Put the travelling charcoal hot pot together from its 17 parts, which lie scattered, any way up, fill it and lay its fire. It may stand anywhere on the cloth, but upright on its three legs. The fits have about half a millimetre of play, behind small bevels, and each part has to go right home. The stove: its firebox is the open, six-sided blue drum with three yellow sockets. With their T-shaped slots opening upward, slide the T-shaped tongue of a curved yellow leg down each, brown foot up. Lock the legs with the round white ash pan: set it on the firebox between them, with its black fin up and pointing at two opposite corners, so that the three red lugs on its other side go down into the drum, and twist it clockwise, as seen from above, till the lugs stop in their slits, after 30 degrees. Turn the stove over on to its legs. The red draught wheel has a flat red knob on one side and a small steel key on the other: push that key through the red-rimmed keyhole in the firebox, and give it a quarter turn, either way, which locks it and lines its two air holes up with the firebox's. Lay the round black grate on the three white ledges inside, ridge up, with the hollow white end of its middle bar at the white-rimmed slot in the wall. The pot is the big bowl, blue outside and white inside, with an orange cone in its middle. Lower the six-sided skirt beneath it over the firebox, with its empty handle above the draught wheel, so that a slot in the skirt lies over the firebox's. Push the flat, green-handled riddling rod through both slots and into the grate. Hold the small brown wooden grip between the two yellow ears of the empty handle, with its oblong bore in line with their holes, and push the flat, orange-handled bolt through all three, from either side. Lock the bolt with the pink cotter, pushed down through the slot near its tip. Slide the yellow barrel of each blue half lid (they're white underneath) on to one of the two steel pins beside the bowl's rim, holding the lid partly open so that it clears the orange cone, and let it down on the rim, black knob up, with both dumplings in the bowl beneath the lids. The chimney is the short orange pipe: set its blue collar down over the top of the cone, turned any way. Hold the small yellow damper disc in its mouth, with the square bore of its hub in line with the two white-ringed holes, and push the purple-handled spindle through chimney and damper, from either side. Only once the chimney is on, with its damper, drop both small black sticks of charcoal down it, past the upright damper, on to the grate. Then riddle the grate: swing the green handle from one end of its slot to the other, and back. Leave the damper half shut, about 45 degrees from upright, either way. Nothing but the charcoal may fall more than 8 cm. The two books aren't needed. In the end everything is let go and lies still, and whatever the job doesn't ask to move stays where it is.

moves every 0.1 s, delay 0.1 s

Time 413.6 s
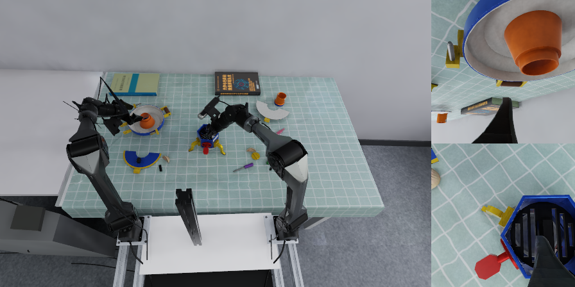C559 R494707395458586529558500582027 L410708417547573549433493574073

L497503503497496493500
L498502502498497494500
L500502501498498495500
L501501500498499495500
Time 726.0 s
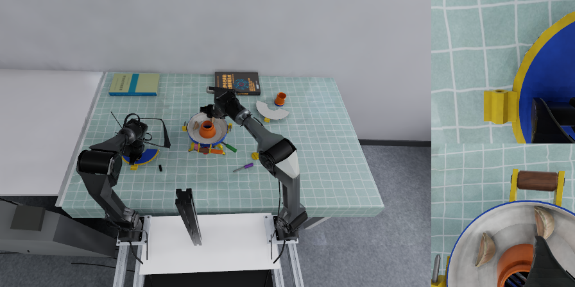C559 R499698408483589543598517504030 L411728369472596499507503600024

L504492501
L504492501
L504492501
L504493502
L504493501
L504494501
L503495501
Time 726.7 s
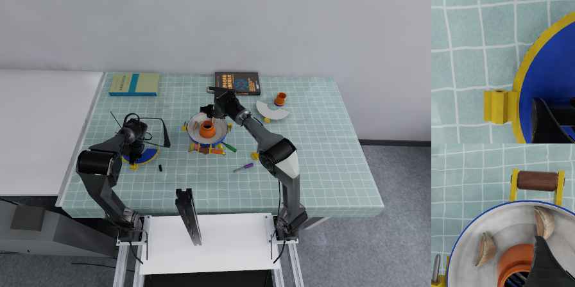C559 R499698408483589543598517504030 L411727370473596499507503600024

L503495501
L503495501
L503495501
L503495501
L503495501
L502496501
L501498501
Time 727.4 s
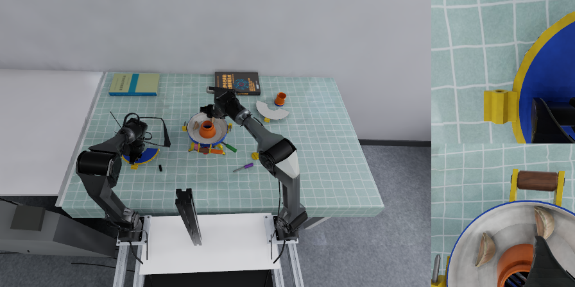C559 R499698408483589543598517504030 L412727370473596500507502600024

hold
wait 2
L501500503499502500490
L502500506499505500490
L503500515499511499490
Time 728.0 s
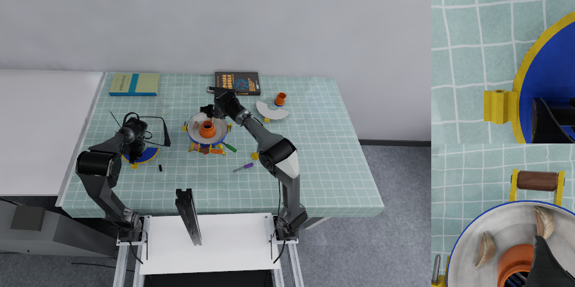C559 R499698408483589543598517504030 L412726371473596500508502600024

L503501522499515499490
L503503528498519499490
L503504531498522499490
L503504533499523499490
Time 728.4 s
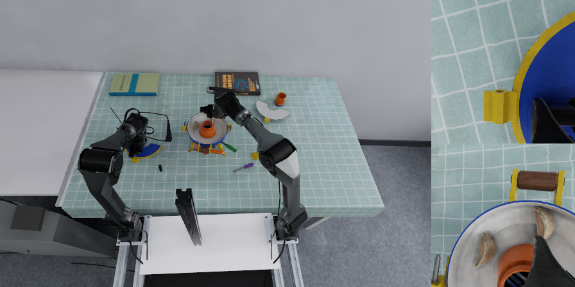C559 R499698408483589543598517504030 L414725378475597504526502597024

L503504534499524499490
L502504535500524499490
L502504536500524500490
L502504535501524500490
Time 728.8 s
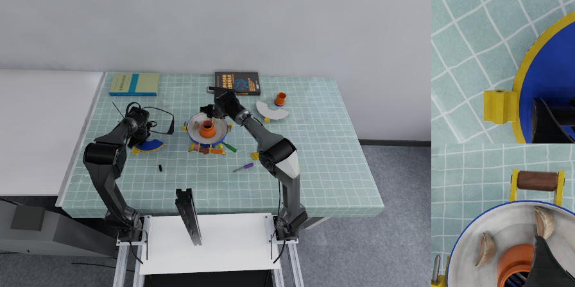C559 R499698408483589543598517504030 L416725388478597508551504586024

L502504535501523500490
L501505535501523501490
L501505535501523501490
L500508531502521501490
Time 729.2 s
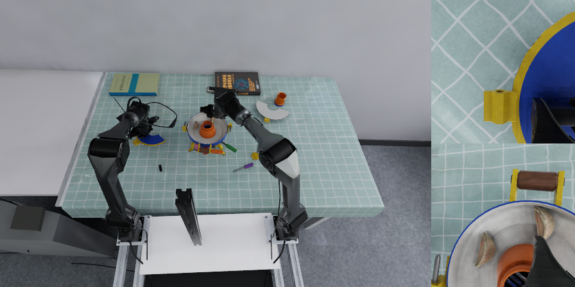C559 R499698408483589543598517504030 L417725398481597514572505569024

L499510527502518501490
L498515520502512501490
L498518515502507501490
L498517510502503500490
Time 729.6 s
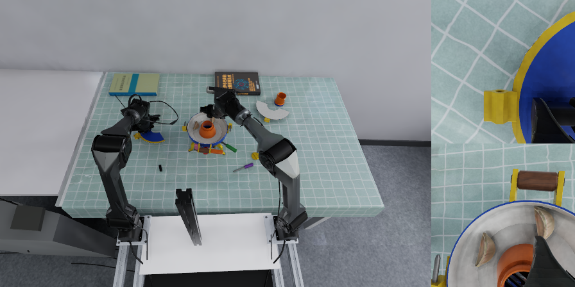C559 R499698408483589543598517504030 L417727405483597518584505554024

L498515508
L497514505
L496515504
L496516503
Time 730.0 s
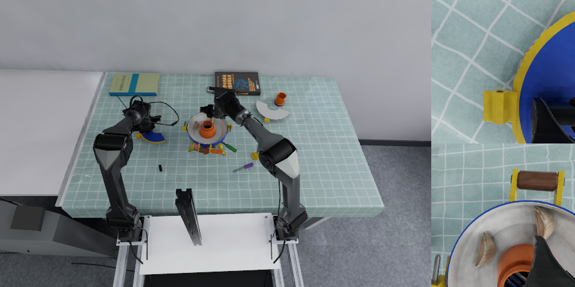C559 R499698408483589543598517504030 L418730407483597519585504553024

L496513502
L496513502
L496512502
L496511502
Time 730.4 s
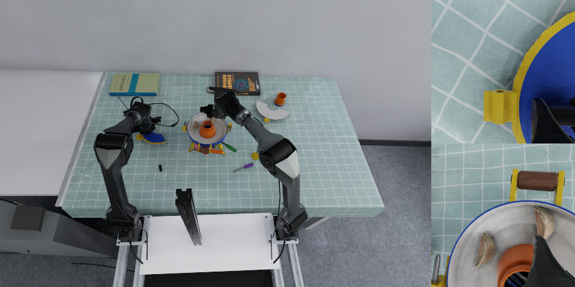C559 R499698408483589543598517504030 L418733407484597519585504553024

L496509501
L496508501
L496507501
L496507501
L496507501
L496507501
L496506502
L496507502
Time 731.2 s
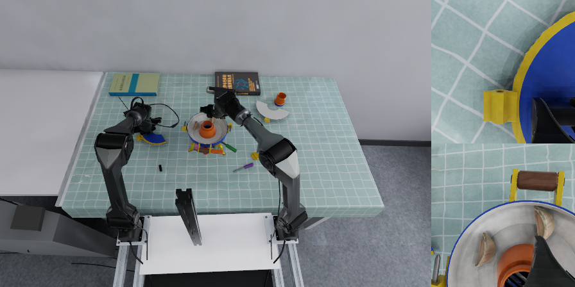C559 R499698408483589543598517504030 L418734407484597519585504553024

L496505501
L497504501
L497504501
L497504501
L497504501
L497504501
L497504501
L497504501
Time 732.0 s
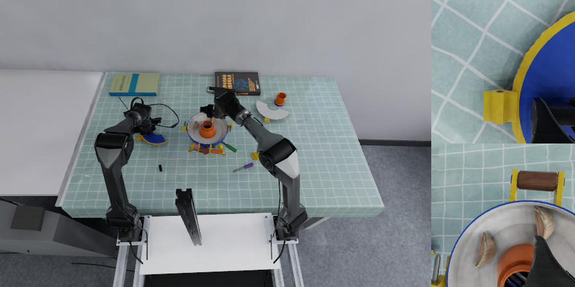C559 R499698408483589543598517504030 L417734408484597519585504553024

L497504500
L498502500
hold
hold
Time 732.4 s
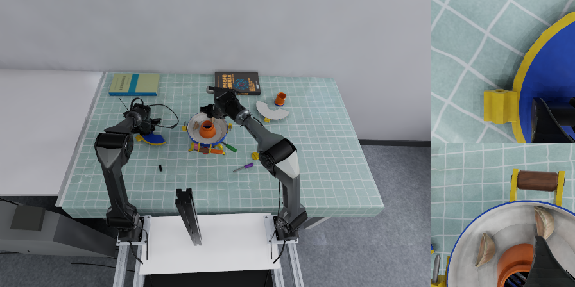C559 R499698408483589543598517504030 L417735408483597519585504553024

hold
L500501500
L501502500
L501504500
L501505500
L501506500
L501507500
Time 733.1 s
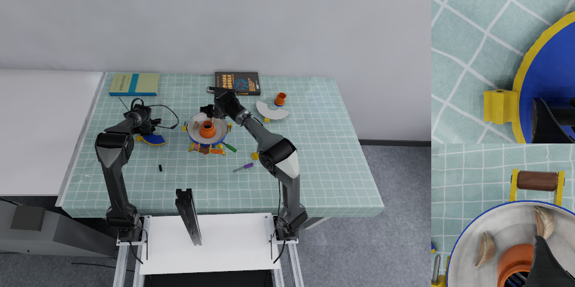C559 R499698408483589543598517504030 L417736408483597519585504553024

L501506500
L500504500
L500503499
L500503498
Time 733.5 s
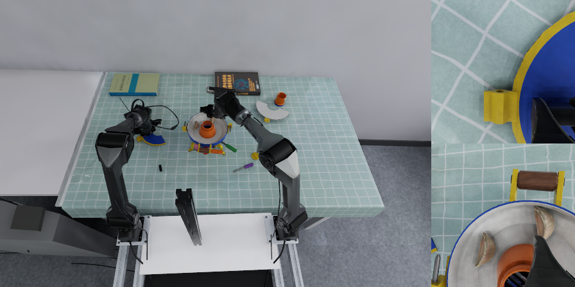C559 R499698408483589543598517504030 L417737408483597520585503553024

L501503498
L501503498
L501502498
L501502498
L500503498
L500503498
L500502498
L500502498
L501503498
L501503498
L501503498
L500502498
L500503498
L500502498499500500514
L500502498499500500512
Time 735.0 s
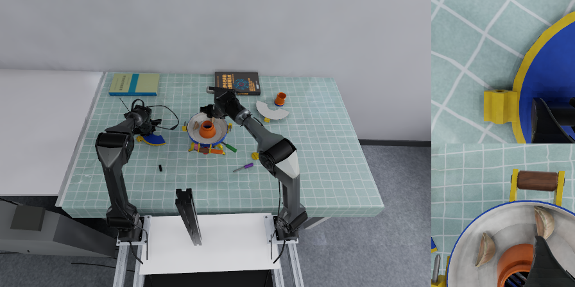C559 R499698408483589543598517504030 L417737408483596520585503553024

L500502498499500500509
L501502498
L501502498
hold
hold
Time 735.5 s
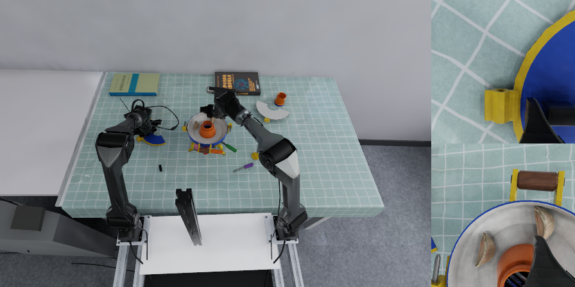C559 R499698408483589543598517504030 L417738408483597520585504553034

hold
L500498499
L501495499
L502488498
L502480497
L503474496
L505469497
L506472499
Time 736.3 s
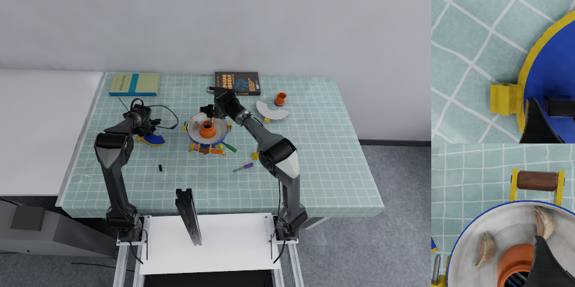C559 R499698408483589543598517504030 L416735407483597519584505554034

L506478499
L506484500
L505488500
L505490501
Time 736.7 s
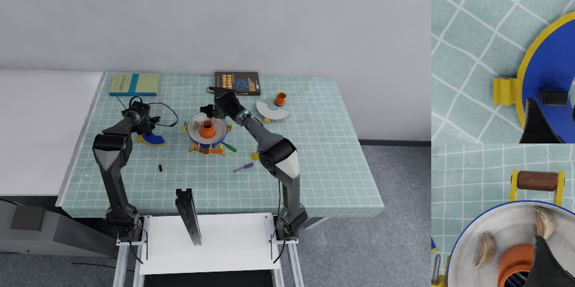C559 R499698408483589543598517504030 L416731406482597519584505554034

L505490501
L505490501
L505490501
L505490501
L505491501
L505491501
L505492501
L504493501
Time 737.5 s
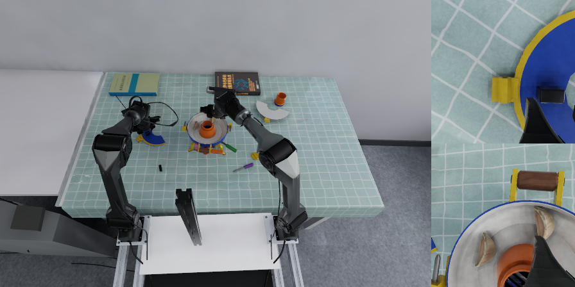C559 R499698408483589543598517504030 L417730406482597519584505554034

L504494501
L503494501
L503494501
L503494501
L503494501
L503494501
L503495501
L502497501
hold
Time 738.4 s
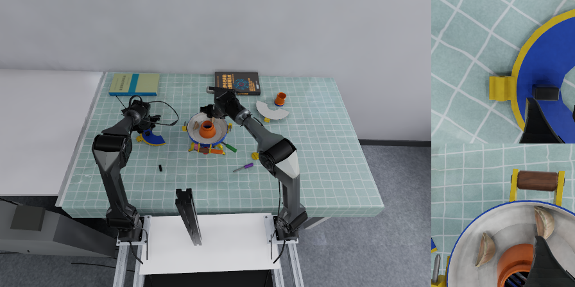C559 R499698408483589543598517504030 L417728407483596520584504553034

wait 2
L500499497501499502508
L501499495503499504508
L503497490507498507500
L503497486510498510500
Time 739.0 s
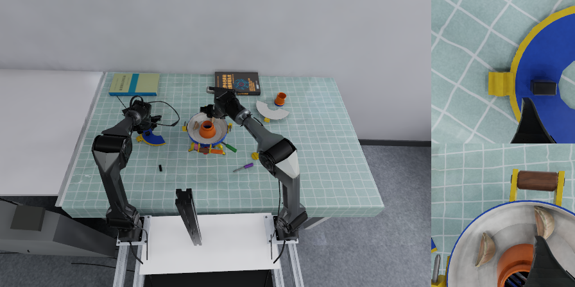C559 R499698408483589543598517504030 L418727405481596521584505554041

L502498492510499508500
L503498495510500506500
L505498496509501504500
L506498495508501503500
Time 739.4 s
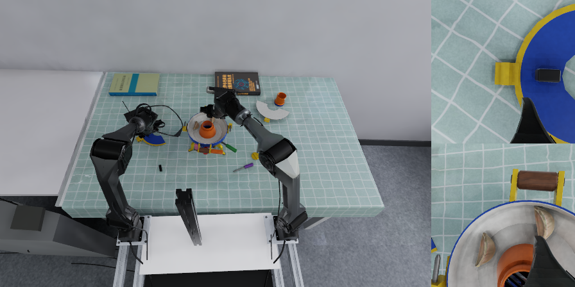C559 R499698408483589543598517504030 L420726401473592529583507555041

L506498495508502503500
L505499496507502503500
L505500497506502502500
L505500497506502501500
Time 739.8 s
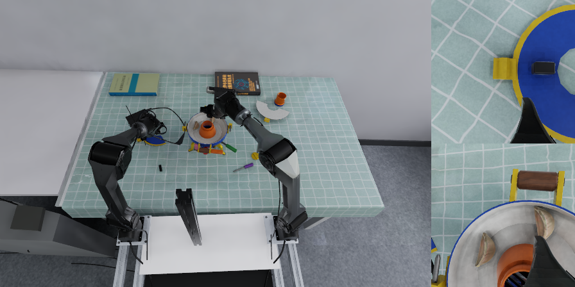C559 R499698408483589543598517504030 L422725399470588537583505555041

L505501497505502501500
L503501498503502501500
L502501500
L501502500
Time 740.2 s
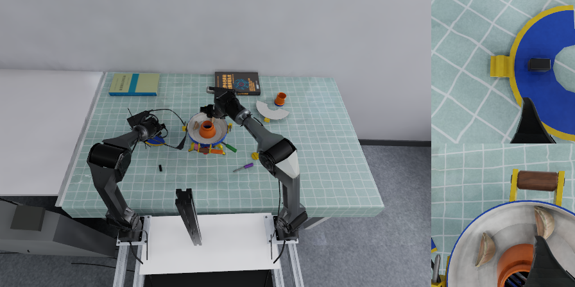C559 R499698408483589543598517504030 L423724399470586541584504554041

L500502500
L500502500
L500502500
L500503500
L500503500
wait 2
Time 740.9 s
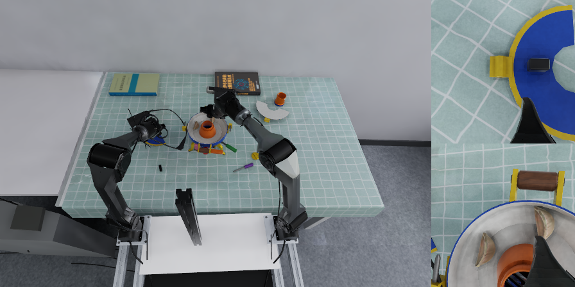C559 R499698408483589543598517504030 L423724399470586541584504554041

hold
hold
hold
hold
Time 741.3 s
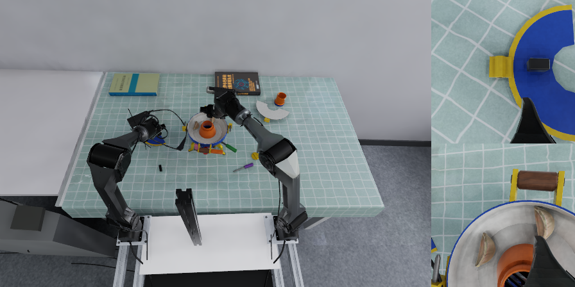C559 R499698408483589543598517504030 L423725399470586542585504553041

hold
L498501502
L497502503
L494505508
L491507513
L488511517
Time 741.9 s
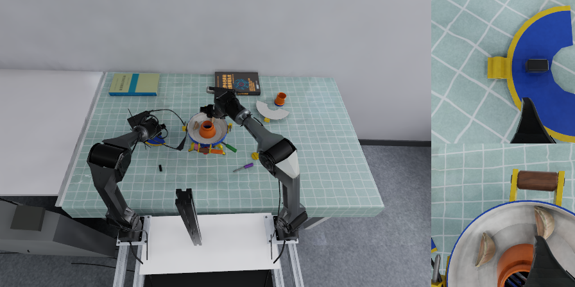C559 R499698408483589543598517504030 L423725399470586542585503553041

L488513519499500500500
L491510514
L493510512
L494511510
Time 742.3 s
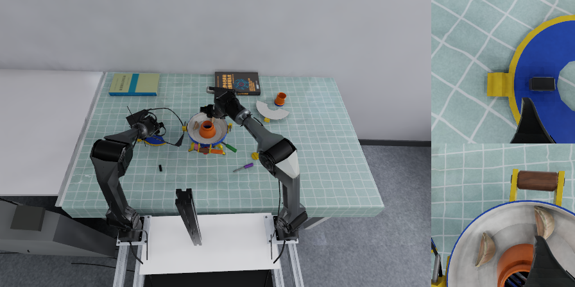C559 R499698408483589543598517504030 L420729404470586542585503553041

L495510509
L494510508
L494509508
L495509508
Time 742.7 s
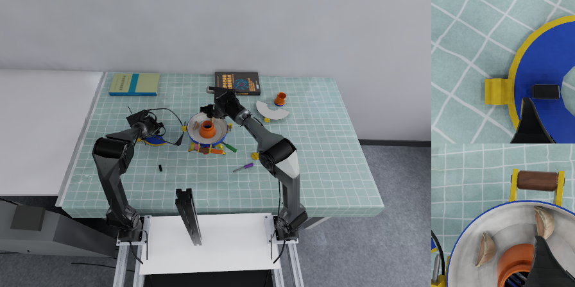C559 R499698408483589543598517504030 L419732406471586541585503553042

L496507506
L496507506
L495507506
L496506506
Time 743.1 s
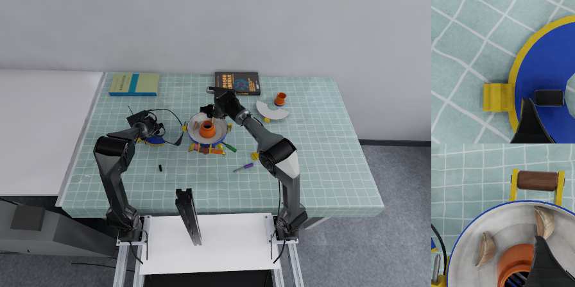C559 R499698408483589543598517504030 L418734407471586541585504552042

L496505505
L497503504
L497503504
L497502503
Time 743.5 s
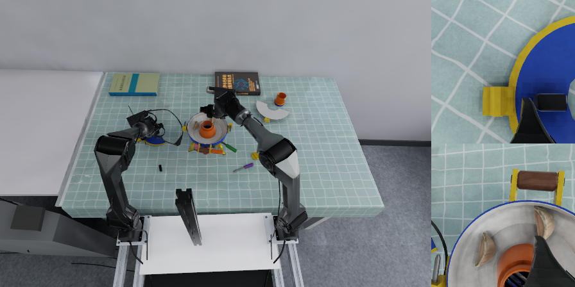C559 R499698408483589543598517504030 L418735407471586541585504552042

L497502503
L497502503
L497502503
L497502503
L497502503
L497502503
L498501502
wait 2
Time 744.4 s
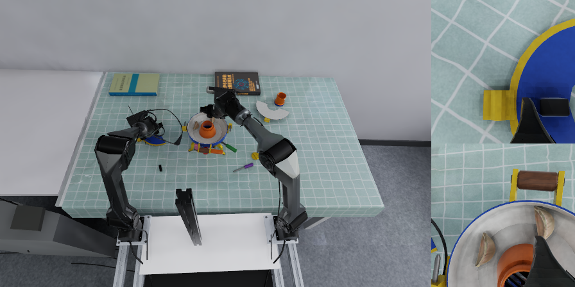C559 R499698408483589543598517504030 L417735408471586541585504553042

hold
hold
L500500500500500499460
L500500500500500499460
L500500500500500500474
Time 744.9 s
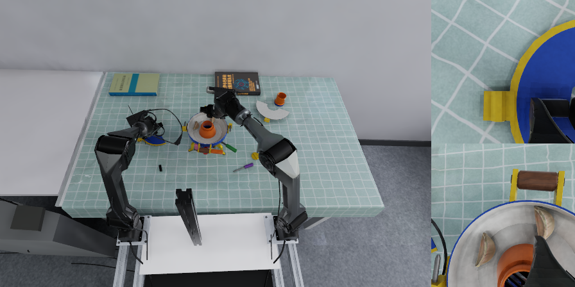C559 R499698408483589543598517504030 L417735408471586541585503553025

L501501500500499499478
L501501499500499499478
L501501499500500500478
hold
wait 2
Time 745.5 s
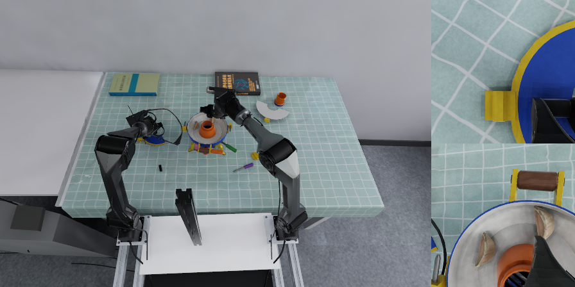C559 R499698408483589543598517504030 L417735408471586541585503553023

hold
L500498499
L501495499
L501487498
L502479497
L503471497
L503467497
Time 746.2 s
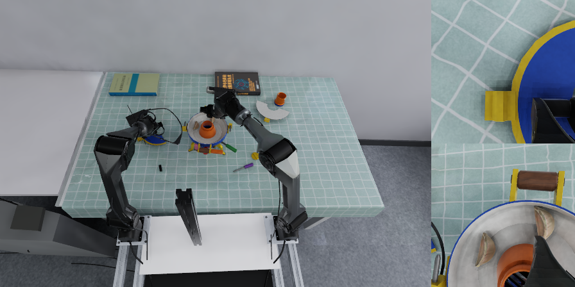C559 R499698408483589543598517504030 L417733408471586541585503553023

L503472497
L503478497
L503485497
L503489498
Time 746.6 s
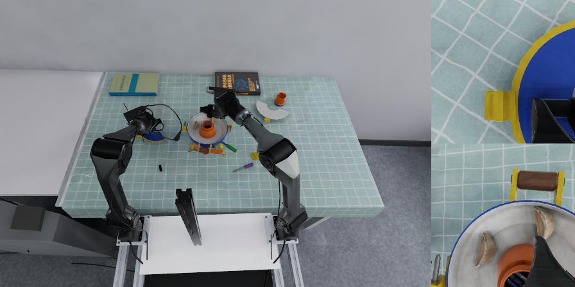C559 R499698408483589543598517504030 L417727407471586541584503553023

L503491499
L503491500
L503491500
L503491500
L503492499
L503492499
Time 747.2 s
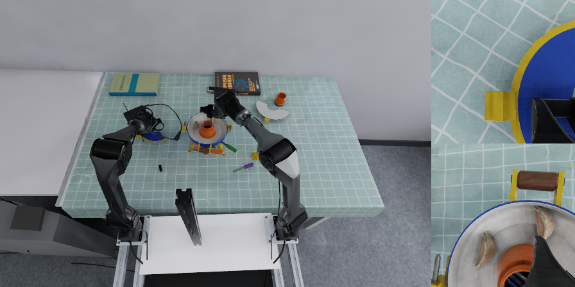C559 R499698408483589543598517504030 L417726407471586541584503553023

L503493500
L502495500
L502495500
L502495499
L502495499
L502495500
L502495499
L501495499
L502495500
L502495499
L501495499
L501495499
R503499506502500499500 L505491500500501499490
R507498512505501499500 L508486500501502498490
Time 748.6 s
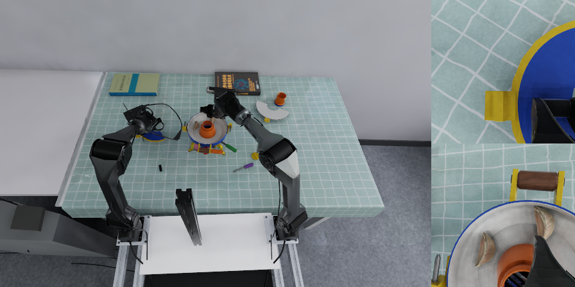C559 R499698408483589543598517504030 L418725407471586541585503553023

R513496522510501499500 L516474500501504497490
R518494530515501498500 L523465499501505496490
R517495527513501499500 L520470499501504496490
R517493526514500499500 L522470496501505495490
